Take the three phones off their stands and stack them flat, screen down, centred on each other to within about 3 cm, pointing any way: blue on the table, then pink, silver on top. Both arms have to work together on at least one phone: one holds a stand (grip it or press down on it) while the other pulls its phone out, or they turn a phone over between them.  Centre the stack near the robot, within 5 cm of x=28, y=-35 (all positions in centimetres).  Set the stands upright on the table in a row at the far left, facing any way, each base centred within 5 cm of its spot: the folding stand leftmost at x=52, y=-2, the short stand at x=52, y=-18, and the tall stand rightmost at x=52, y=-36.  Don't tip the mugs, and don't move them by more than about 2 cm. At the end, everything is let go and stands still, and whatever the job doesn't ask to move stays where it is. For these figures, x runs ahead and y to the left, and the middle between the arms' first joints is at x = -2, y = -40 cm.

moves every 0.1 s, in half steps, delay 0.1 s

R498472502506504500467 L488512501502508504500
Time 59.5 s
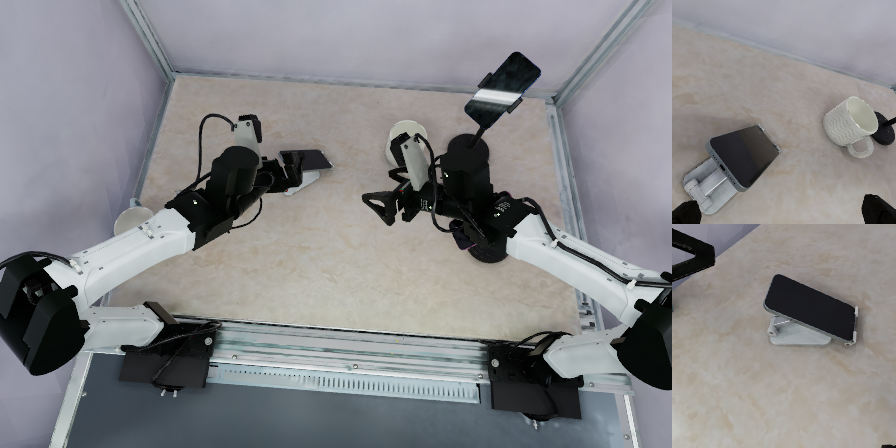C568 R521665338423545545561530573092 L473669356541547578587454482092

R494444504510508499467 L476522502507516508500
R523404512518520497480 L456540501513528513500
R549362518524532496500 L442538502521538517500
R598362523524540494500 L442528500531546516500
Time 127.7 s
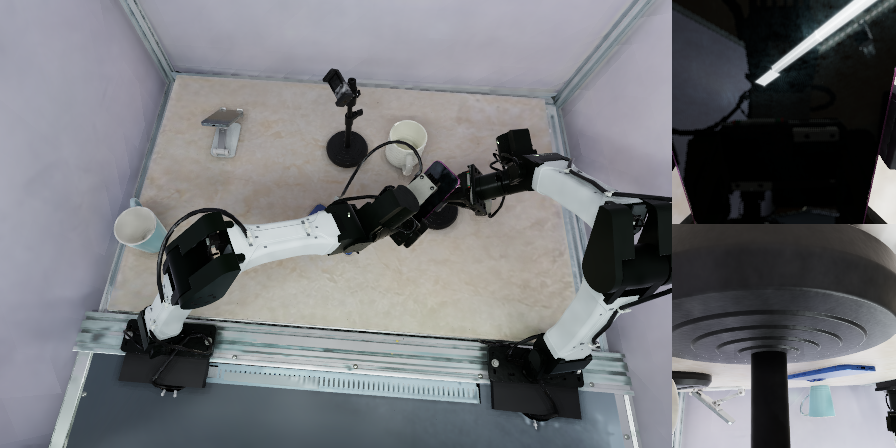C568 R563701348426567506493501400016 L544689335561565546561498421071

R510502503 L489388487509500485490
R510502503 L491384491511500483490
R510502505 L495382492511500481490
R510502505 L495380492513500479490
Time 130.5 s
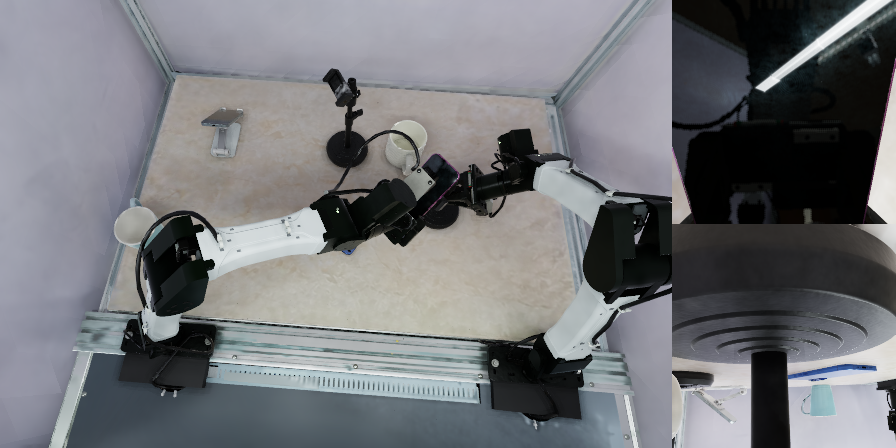C568 R564701349426567506492501400016 L540678332561565546561499421071

L508442499507500485490
L508442499507500485490
L506442500507500485490
L508442499507500485490
L506442500507500485490
R500482500500500500540 L499416492509504479490
R500466500500500500540 L491390485510508473490
R496464500500500502538 L486368479515520457490
R484458501505496510507 L482362475518532443490
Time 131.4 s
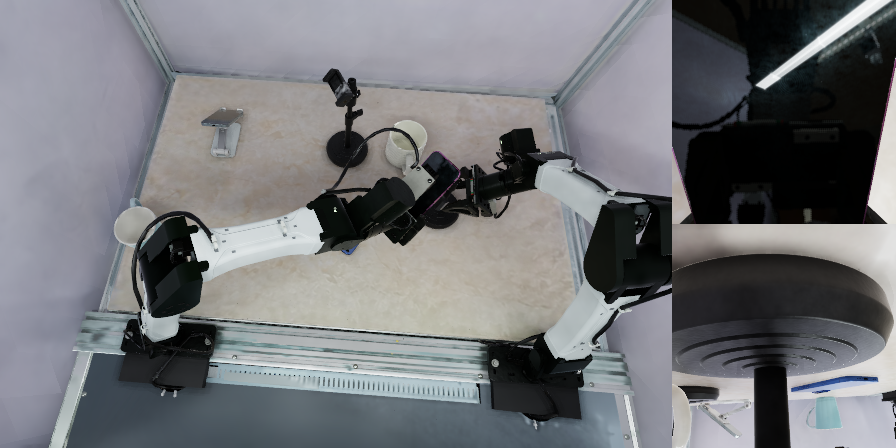C568 R567703349431572506490499401054 L540673331563562546561498420071

R484452499507494514500 L490378479521540434490
R488446499507494516500 L501394488523542432490
R498428500509494515500 L506406498525542432490
R506416500511494517500 L506408494527544432490
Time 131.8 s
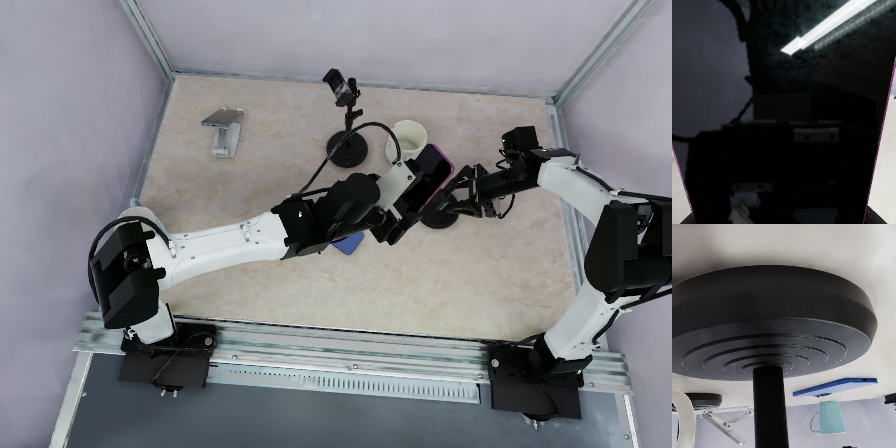C568 R569702349432574505488496401059 L537662328581543539548489413071

R522394496517490517500 L501402484529546430490
R533374492521488517500 L494392478531546428490
R531362490549482516500 L488388475533546427490
R523362486575476517500 L482394473533544429490
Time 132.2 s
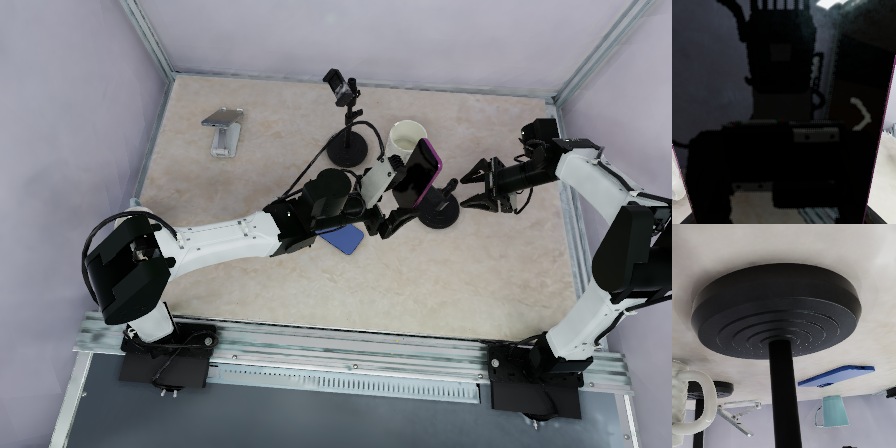C568 R577694350433574507487498401059 L537658329594519527530485406071

R499374482595468517500 L476410470533544435490
R481388483605462516500 L472434468532544440490
R465396492611458516532 L470458468529540452490
R458394499617456514532 L468470468525534460490
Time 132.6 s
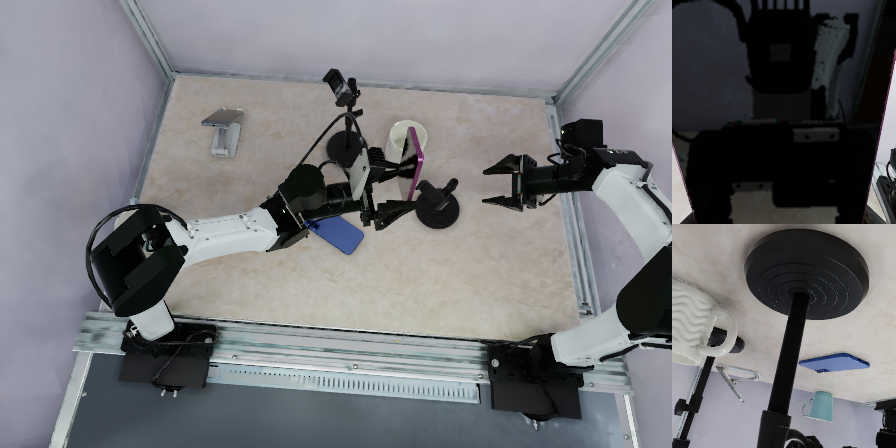C568 R583681346433570526495530405065 L536646328599488511510491401071

R454388497621452511520 L472478470518524473490
R449380494625450509500 L476482474515516481490
R445376488627448507500 L481492481509510489490
R442378480627448505500 L485506489506508496490
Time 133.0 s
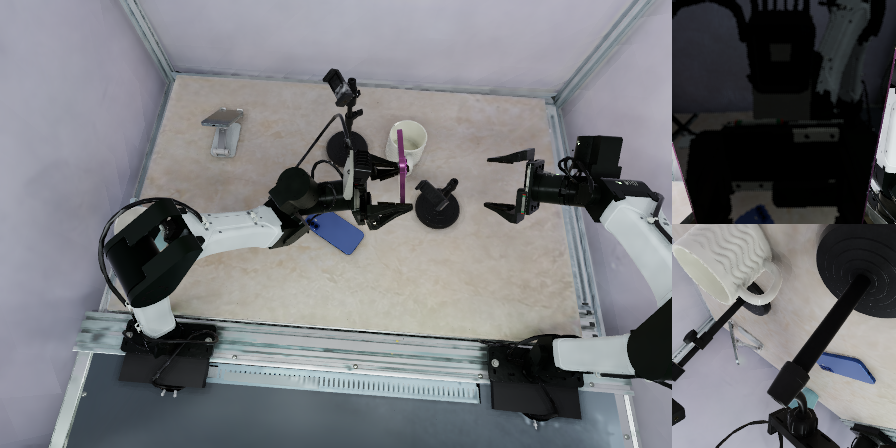C568 R581672345429556544508568427091 L534641326597474500499498400071

R438378470629446503500 L488516495
R437378464628444501500 L488518497
R431378455630442497500 L490520499
R426378447632442494500 L490522501
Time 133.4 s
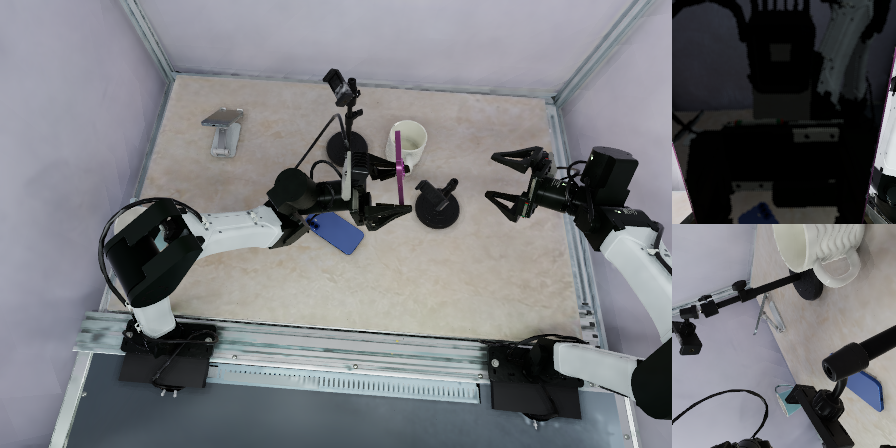C568 R578663344424535555518592466091 L534640324596472497497499400071

R423382437632442492500 L490520503
R423382429632442490500 L490522503
R424384423634442490500 L490522503
R426388415636444488500 L490522503
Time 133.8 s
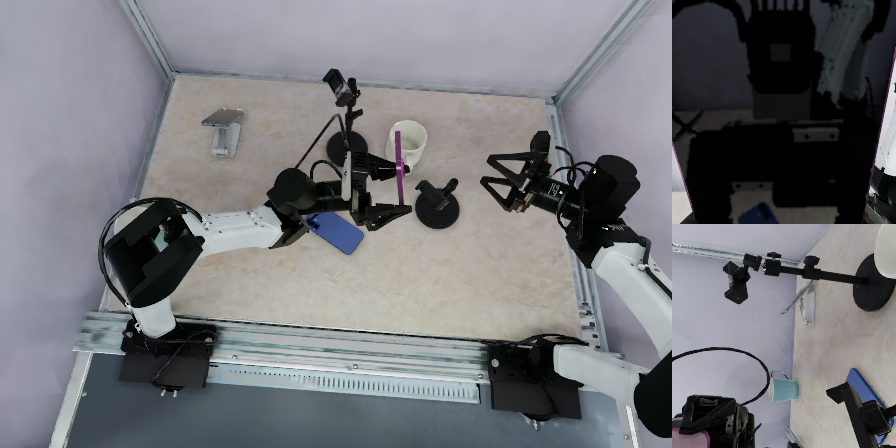C568 R572652341417513554525596514091 L534640324596472497497500400071

R427398409636446488500 L490522503
R429406405636448488500 L490522503
R429418405634450488500 L492520503
R431434409632452488500 L494516500
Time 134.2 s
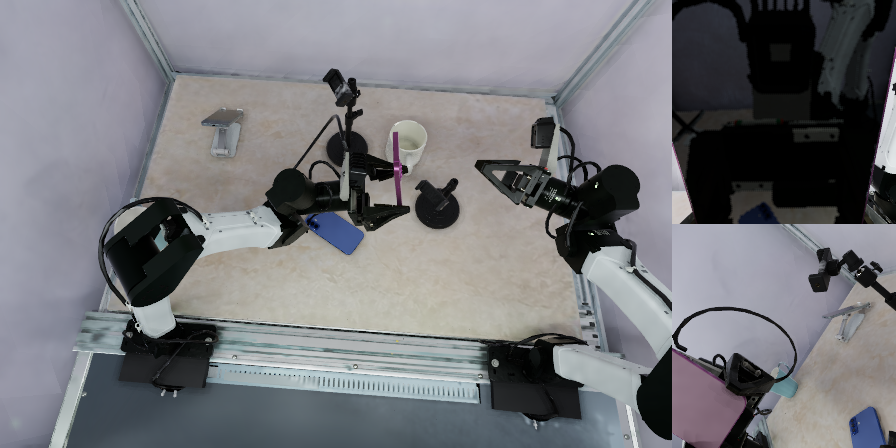C568 R564640336409493541523574563091 L533641324596472497496500400071

R430448413632456490500 L498506498
R428452417632460492500
R416452426616466494500
R407446435600472497500
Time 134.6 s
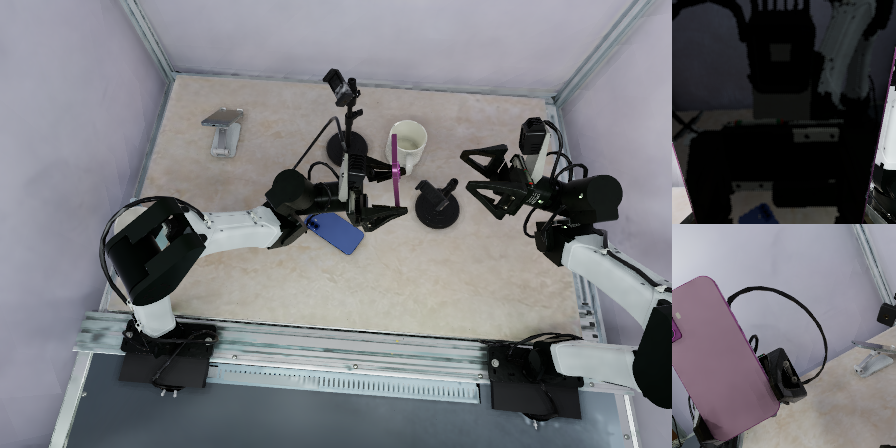C568 R554637331404482522513538591091 L532642325596473496496500400071

R419448440578478498500
R439462454556484498500
R466478468536490499500
R480484473526492498500
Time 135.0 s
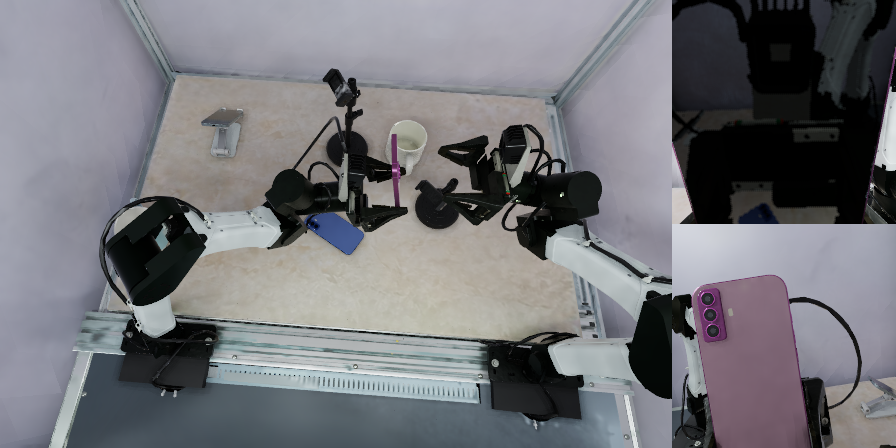C568 R544631326403479508506511599091 L532642325596473496496500400071

R486488473522492498500
R486488469520490499500
R488486467520488499500
R488484467520488501500
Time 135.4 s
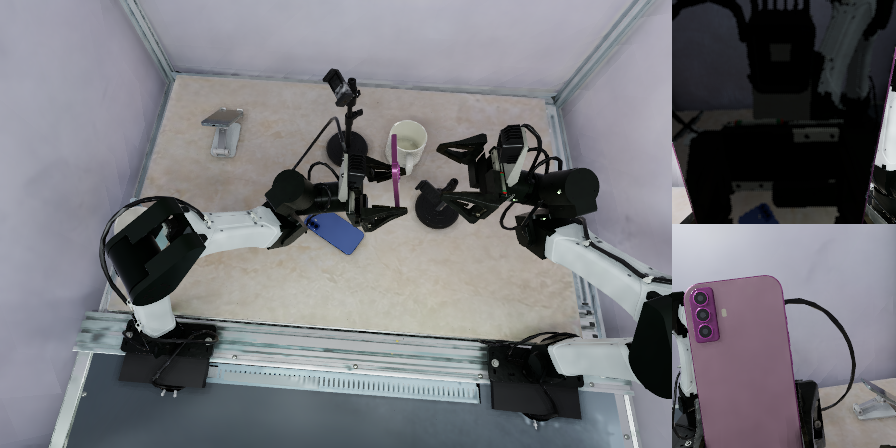C568 R543632327403479510508509599091 L532643325596473496496500400071

R487484465520488501500
R487484465520488501500
R487484465520488501500
R487484465520488501500
R487484465520488501500
R490484467520488499500
R492486471518490499500
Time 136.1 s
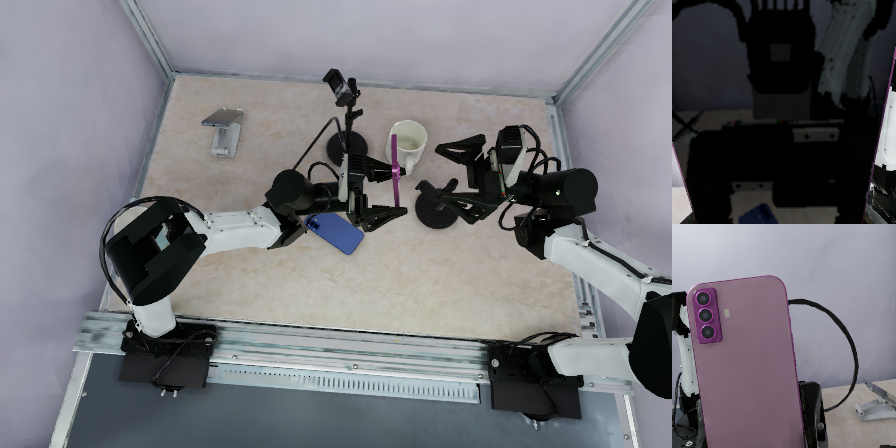C568 R542632327403479509507509599091 L532643325596473496496500400071

R492486471518490499500
R492486471518490499500
R492486471516490499500
R492486471516488499500
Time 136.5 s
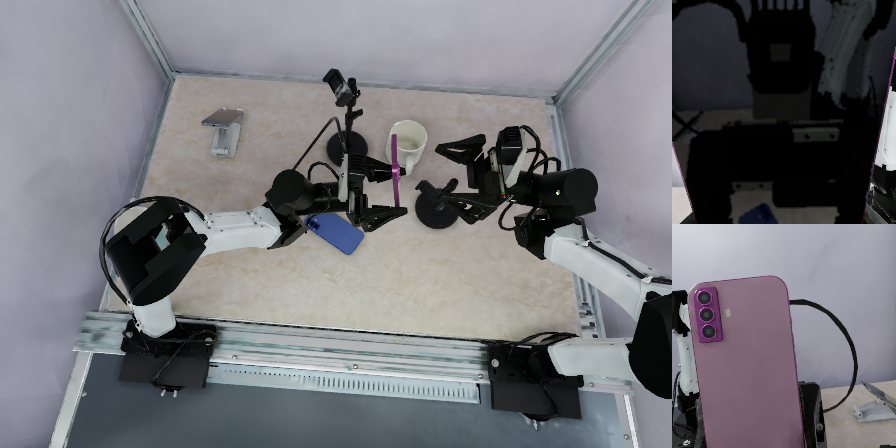C568 R542632327403479509507507599091 L532643325596473496496500400071

R492486471516488499500
R492486471514488499500
R492486471514488499500
R492486471514488499500
R492486471516488499500
R492486471514488499500
R494486472514490499500
R496488474514490499500
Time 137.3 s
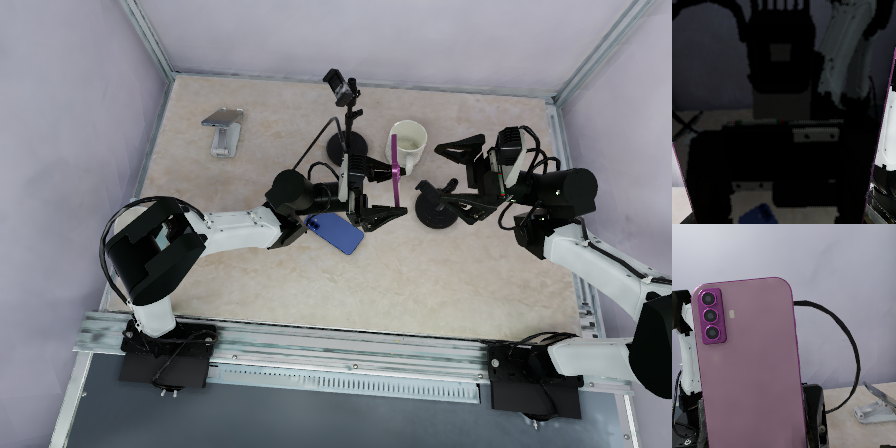C568 R542631326403479508507507600091 L532643325596473496496500400071

R496488474514490499500
R488488473514490501500
R482488471516490501500
R474488470518488503500
R468488472518490503500
R466488476518492503500
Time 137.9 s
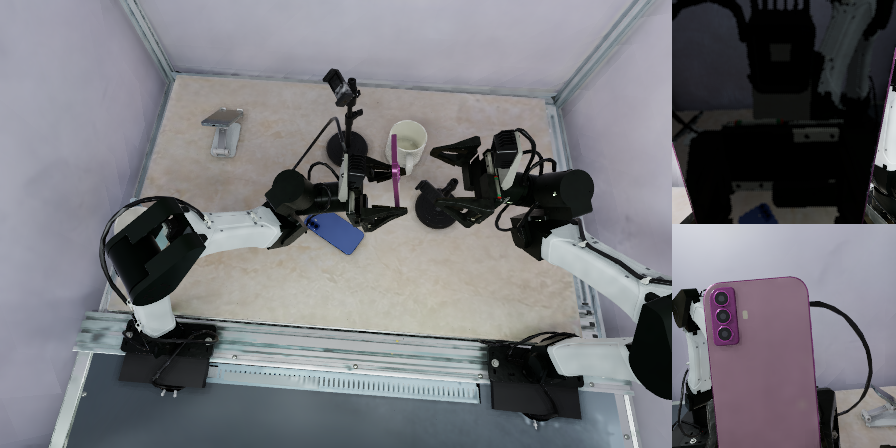C568 R540631324402479504503505600091 L532643325596473496496500400071

R464486479518494505500
R465486486514496503500
R465488492512498503500
R468490496508500501500
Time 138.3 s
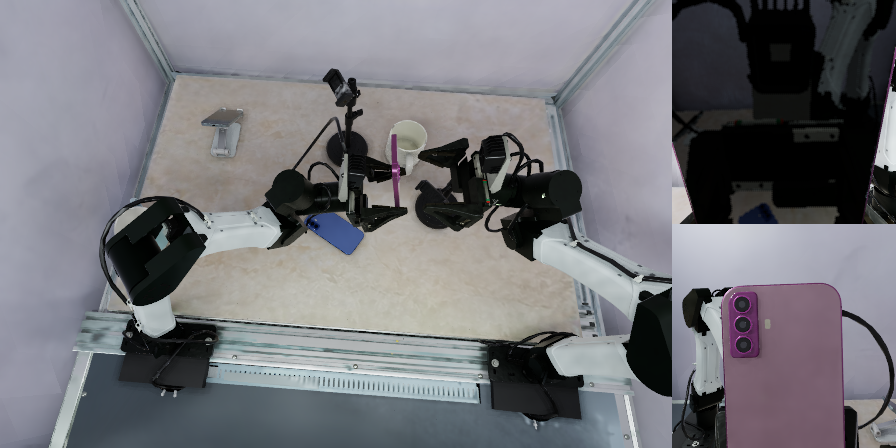C568 R534630322403477500500500600091 L532643325596473496496500400071

R470492498506500502500
R478494500
R482496499
R482496499
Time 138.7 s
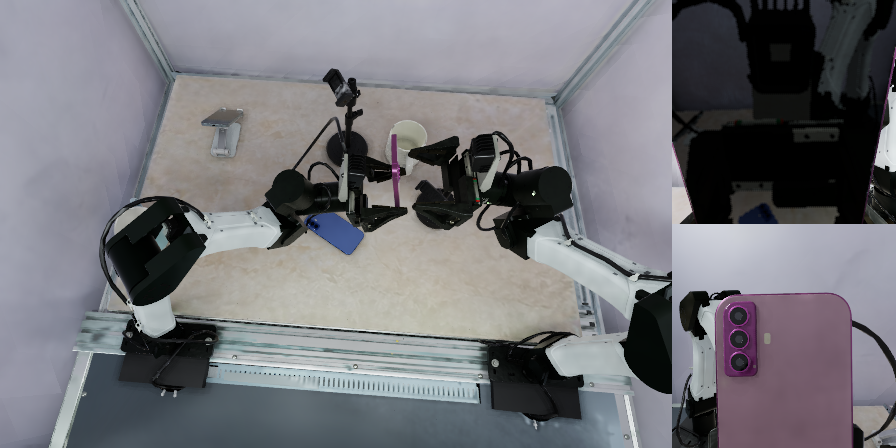C568 R531629322403477500500499600091 L532643325596473496496500400071

R484494495
R482494497504500500500
R482496499502502500500
R486498501
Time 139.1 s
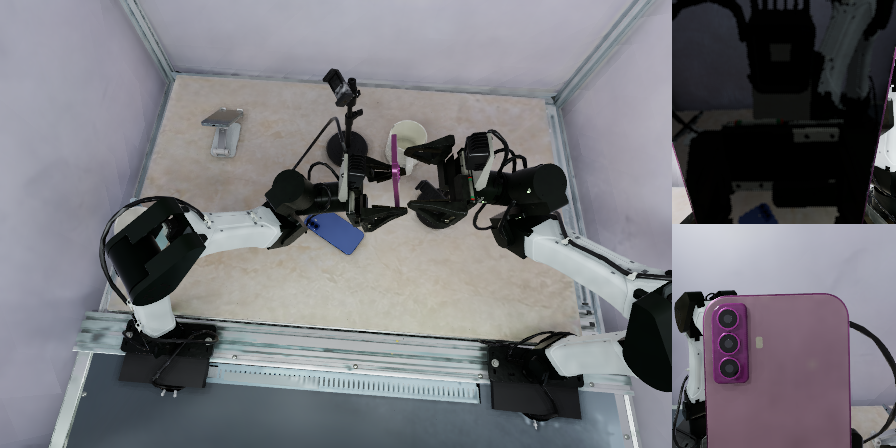C568 R529629323403477501501500600091 L532643325596473496496500400071

R490500501
R494500500
R496498496
R496494494
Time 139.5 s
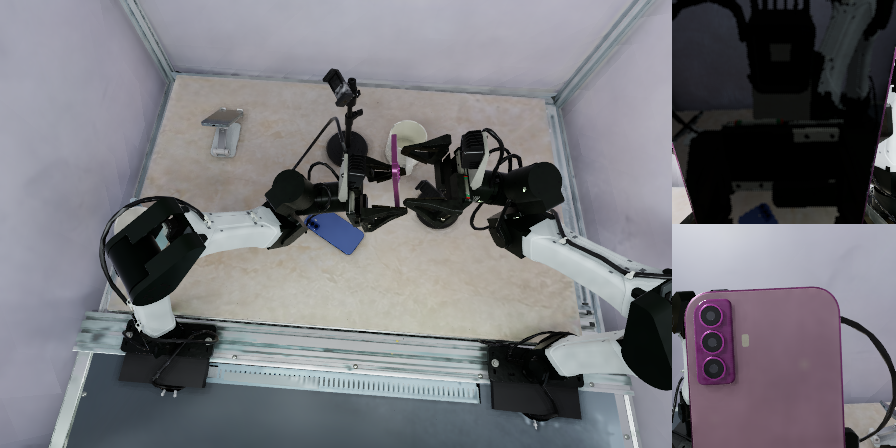C568 R528630324403477503503502600091 L532643325596473496496500400071

R497492492
R495494492
R497494492
R497494492
R497494492
R497494492
R497494492
R497494492
R497494492
R497496492
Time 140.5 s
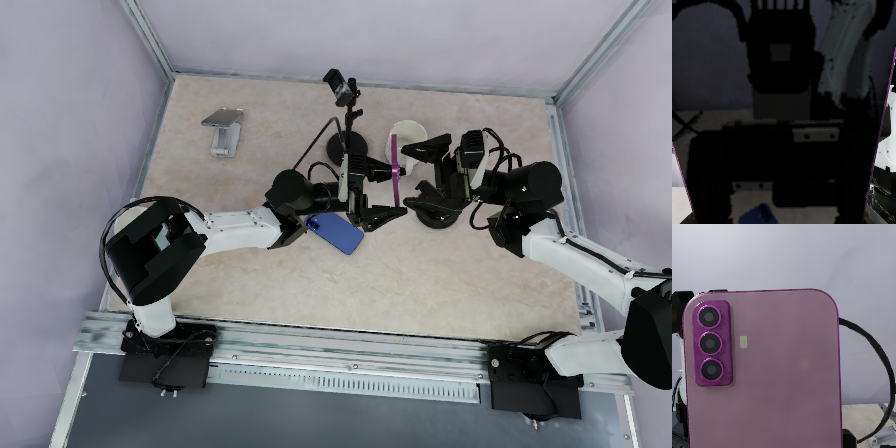C568 R528630324403477503503501600091 L532643325596473496496500400071

R497498492
R498498494
R498498494
R500498494
R500498494
R500500494
R500498494
R500500494
R500498494
R500498494
R500498494
R500500494
R487496493
R477492492
R467490492
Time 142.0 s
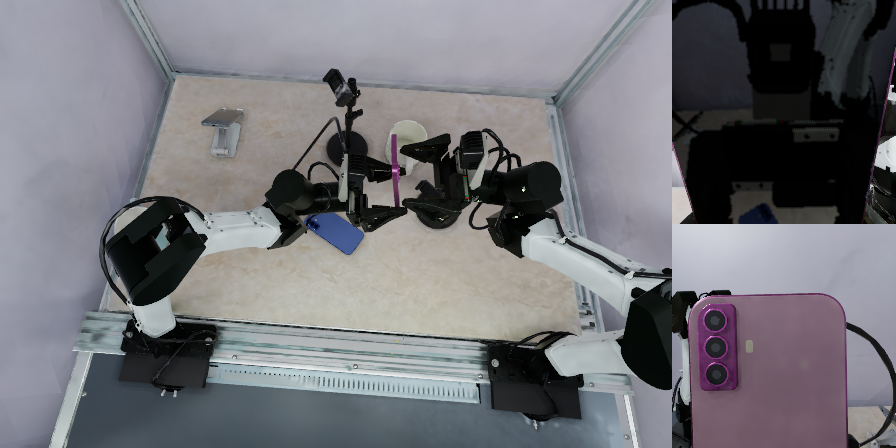C568 R527629323403477502502499600091 L532643325596473496496500400071

R466492500
R476500508494504498500
R489506511494506496500
R497508510494506496500
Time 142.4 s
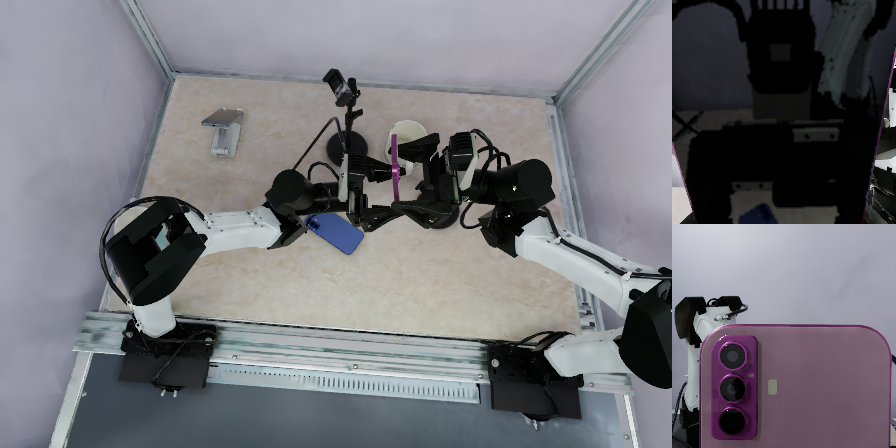C568 R522627322403476499500497600091 L532643325596473496496500400071

R499506508496504498500
R500502506496502500460
R500500504498502500460
R500500502498502500460
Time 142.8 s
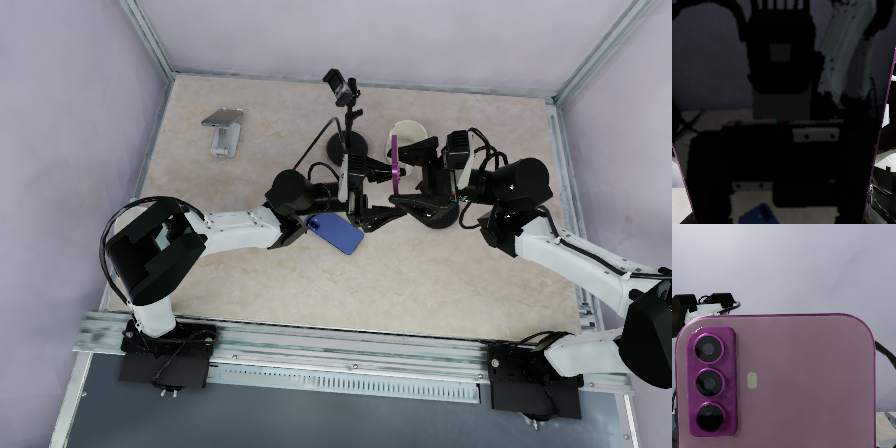C568 R522628323403477502502499600073 L532643324596473495495500400071

R500500498498498500460 L500500504
R500500498498498500460 L500500504
R500500498498498500460 L500500504
L500500504498498500521
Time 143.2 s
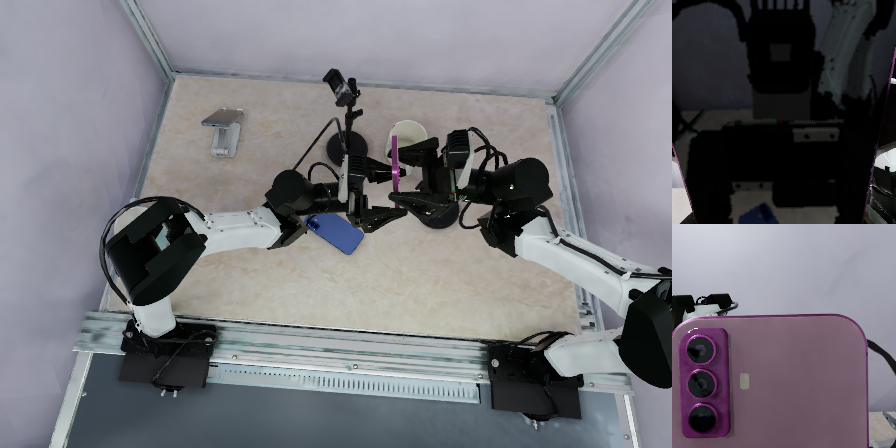C568 R522628323403477502503499600071 L532643324596473495495500400071

L500500504498498500521
L500500504500498500520
R502496496 L500504506
R504492494 L502510506
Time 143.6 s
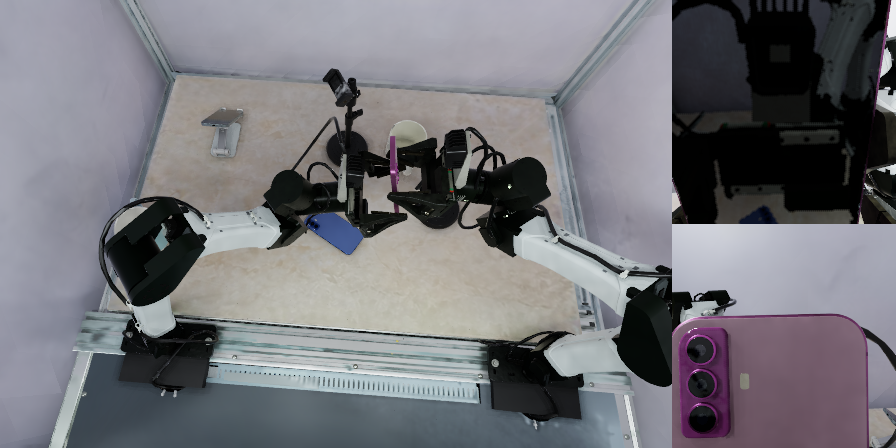C568 R521629324403478503503500600071 L532641324596472495495501400091

R504492494 L502512506496498504500
R504492494 L502512506496498504500
R502492494 L492516507496498504500
R504492496 L482520507496498504500
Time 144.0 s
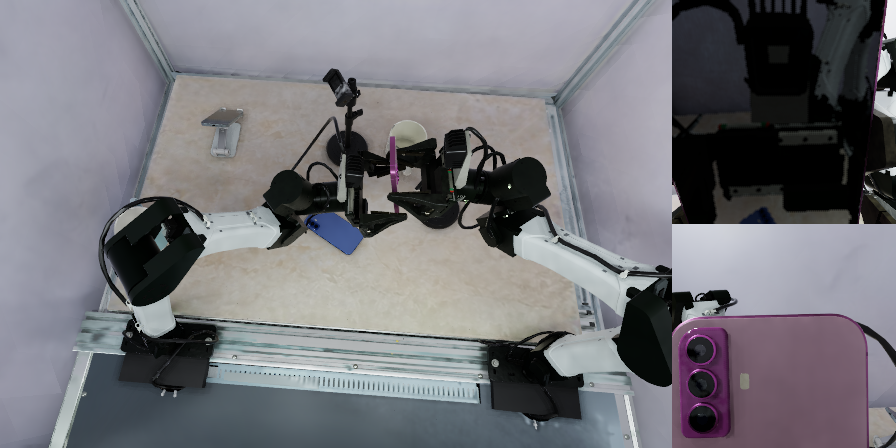C568 R521629324403478502502501600071 L532641324596471495495502400091

R522500496500504496490 L447530510498496506500
R540508499497508490490 L415540512501496508500
R540526503490516479490 L385534518518492521500
R534540504486520471490 L373518519536490531500
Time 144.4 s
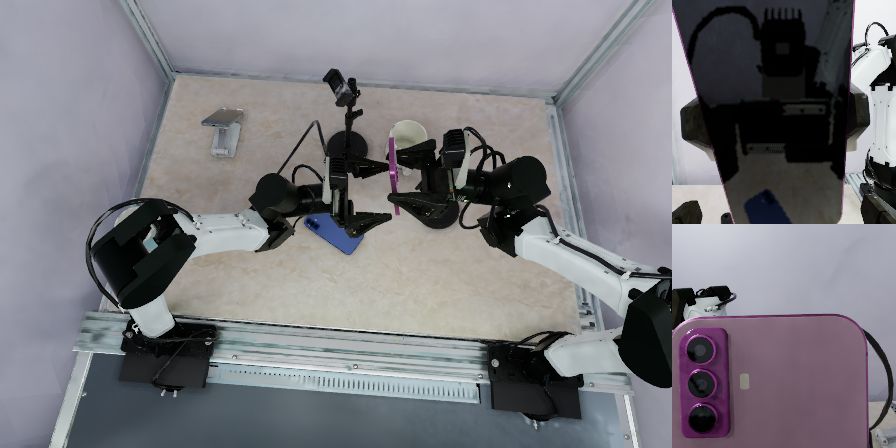C568 R522630324402480503502504600071 L523644325596473498499502400091

R509568509481522461490 L373510521543486541500
R486600523474524452490 L379524523542484547500
R463626537470526442490 L388564534526478554500
R444630536473526436490 L391602548512472561500
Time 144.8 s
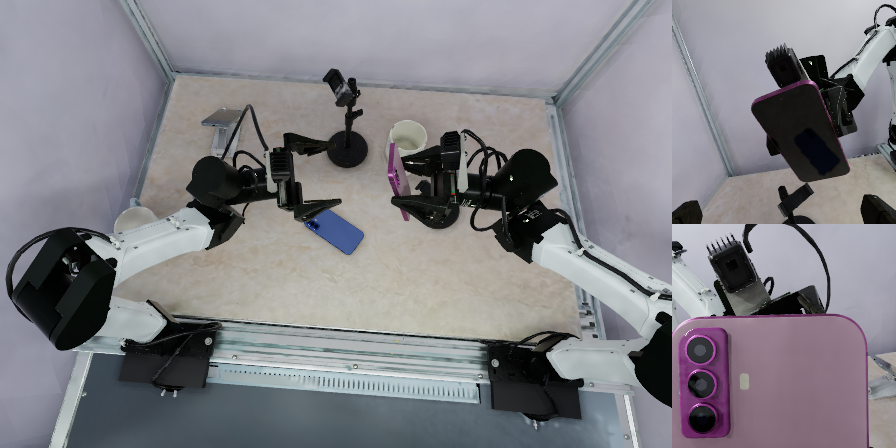C568 R523638325401498512512512598071 L500633329598480506511528405091

R433640541475526428490 L386624560503462564500
R433658543476526420490 L377630567501456566500
R435670541476526414490 L367634572501452570470
R441674538477526409490 L361640580501448572470
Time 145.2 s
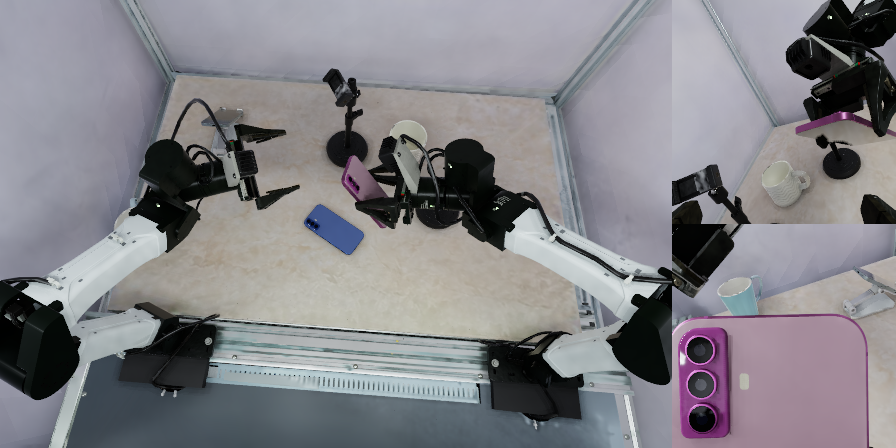C568 R510657330408533520527521594071 L479638339596500528525544414085

R450674530479526409490 L356648587500444578482
R458670525481524409490 L354642587502444582500
R477664516486524411490 L352628587502448586500
R493658511486526415490 L348612589504450590500
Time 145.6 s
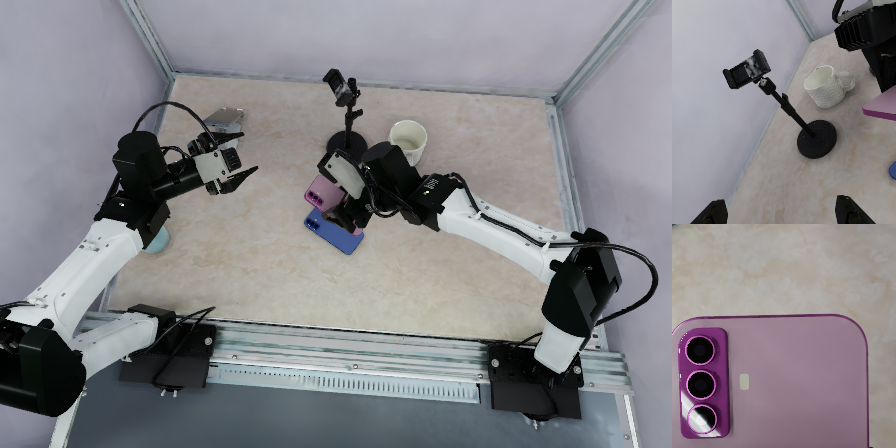C568 R497684334432570521544516588071 L457653352578526557534559427062

R516640503491522428490 L346606593501452594500
R530620500492520442490 L346614595495452599500
R536586499495514462490 L365618598491458603500
R529556506501510480490 L381616601490462605500
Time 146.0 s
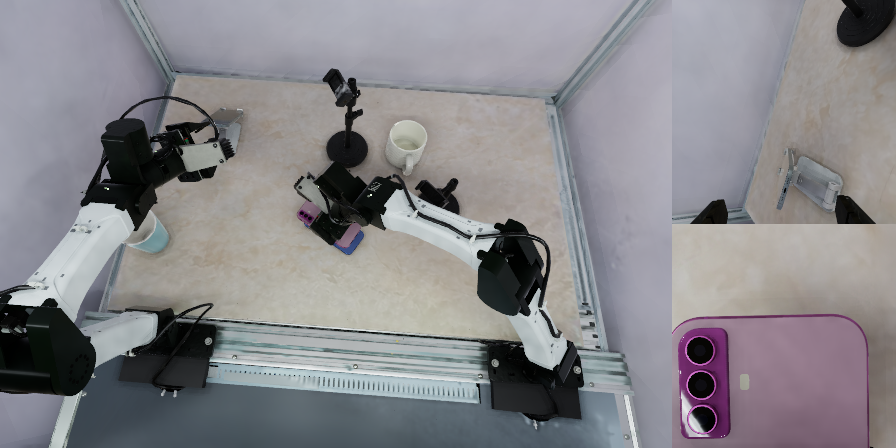C568 R495707334461590520554505584071 L435663366544547577523576440062

R517534507503506492490 L421606596488474585500
R510530505504504498490 L452598590489484565500
R510534501 L483572567493494539500
R510538499 L496550552498500522500
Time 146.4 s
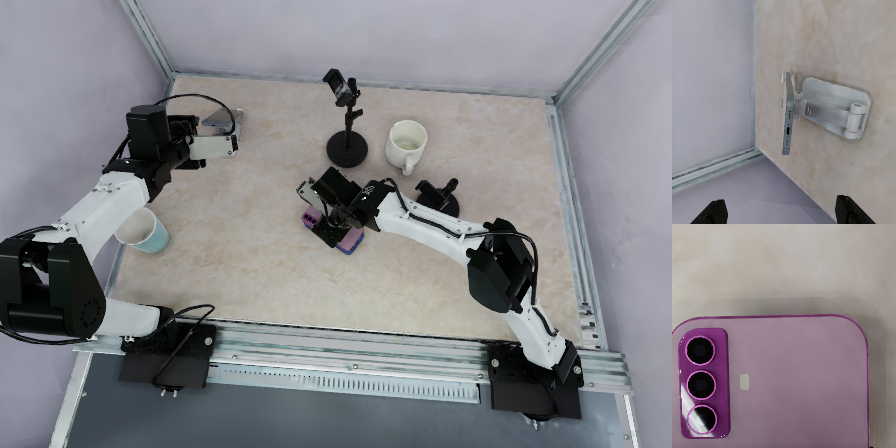C568 R497712335466592521556501583071 L423678380511562578502578438062

R508526501 L502528532499502512500
R504520502 L506516522498502506500
R506518500 L509514513496504504500
R508518499 L511518509494504504500
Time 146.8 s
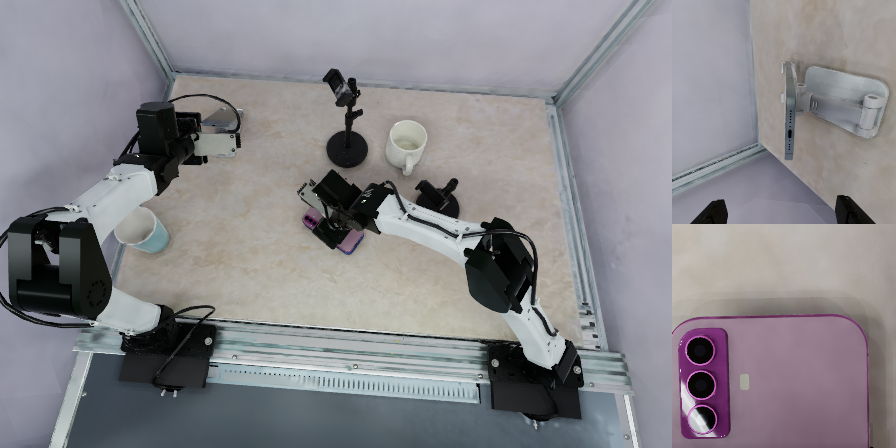C568 R497714335466591522556501583071 L421680384506561579498580439062

R510520497 L511524507492504503500
R510520497 L511524507492504503500
R510520497 L513524507492504503500
R512520497 L513524507492506503500
R512520497 L513524507492506503500
R510520497 L513524507492506503500
R510518497 L513524507492506503500
R510518497 L512524505492504501500
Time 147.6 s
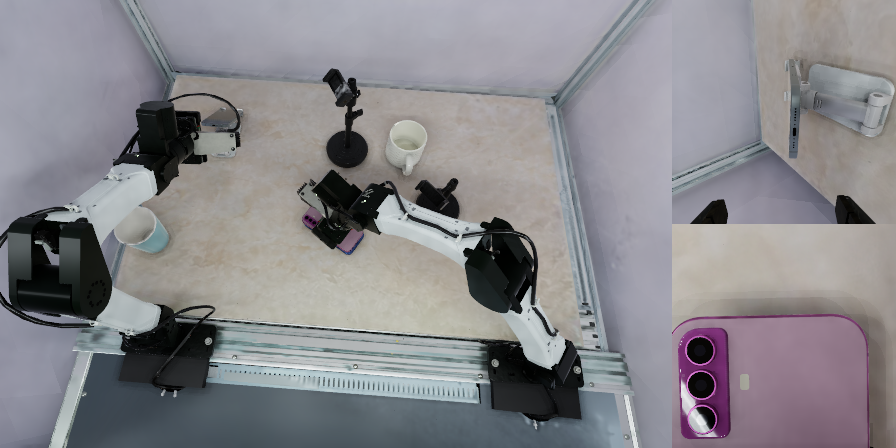C568 R497714335466591522556501583071 L421680385505560580498580440062

R510516499 L512524503492504501500
R510518497 L510520501492504501500
R510518497 L510520501494504500500
R510518497 L510520501494504500500
R510518497 L510520501492504501500
R510518497 L508520499492504501500
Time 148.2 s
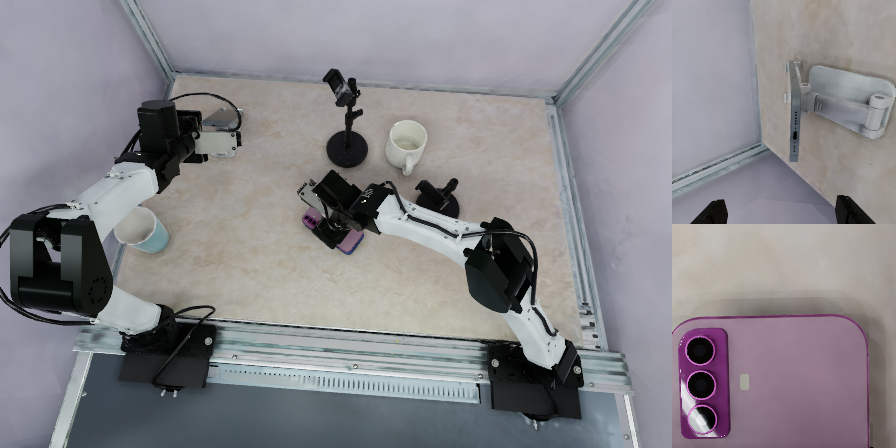C568 R497714335466591522556501583071 L422680385506560580497580440062

R510516497 L508520499492504501500
R506508500 L508522499492504501500
R506506500 L508522499492504501500
R506506498 L508522499492502501500
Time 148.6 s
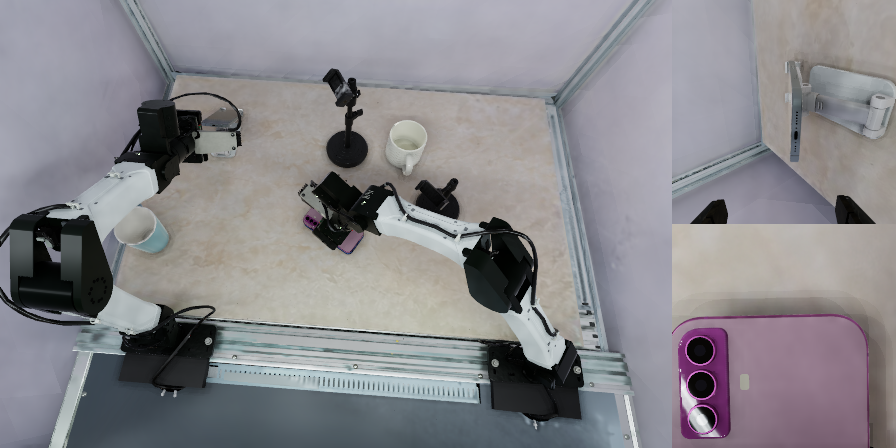C568 R497716335466591523557500582071 L422680385506560580497580440062

R506506498 L508522499492504501500
R506506498 L508522499492504501500
R506506498 L508522499492504501500
R506506498 L508522499492502501500
R506506498 L508522499492502501500
R506506498 L508520499492504501500
R506506498 L508516499494502500500
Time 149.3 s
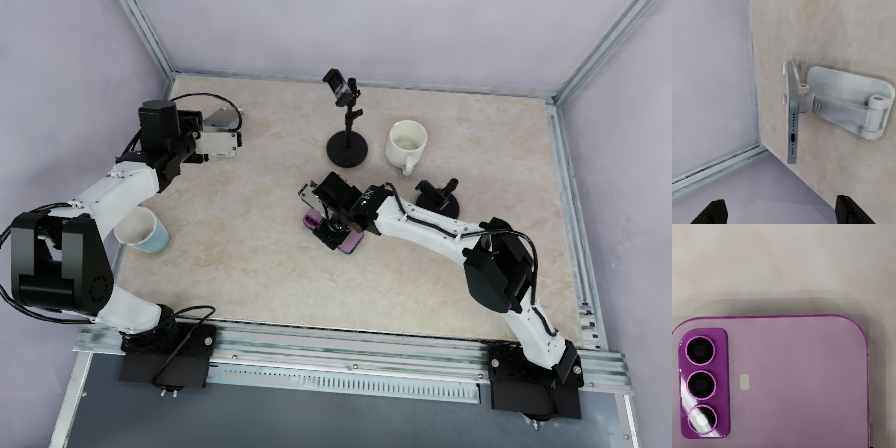C568 R497716335466591523557500582071 L422681386506561579497579439062

R506506498 L506514500494502500500
R506506498 L506516498494502500500
R506506498 L506516498494502500500
R506504498498500496521 L508522505494504500500
R506500496498500496521 L509530513492506501500
R506500496498500496520 L512540527492508503500
